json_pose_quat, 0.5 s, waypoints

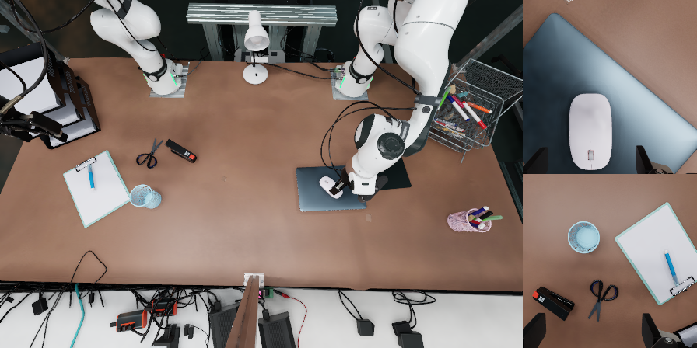R 582 -533 456, -1 -2 -100, 2 -100 2, 89. L 600 350 123, 2 -1 -100, 68 -73 2, 81. Camera 832 30 931, -32 0 -95, -1 100 0
{"right": {"position": [0.582, -0.533, 0.456], "rotation": [0.011, 1.000, 0.008, -0.003], "gripper": 0.089}, "left": {"position": [0.600, 0.350, 0.123], "rotation": [0.006, 0.930, 0.366, 0.007], "gripper": 0.081}}

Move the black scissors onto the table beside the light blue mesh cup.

{"left": {"position": [0.586, 0.349, 0.126], "rotation": [0.000, 0.931, 0.366, -0.001], "gripper": 0.082}}
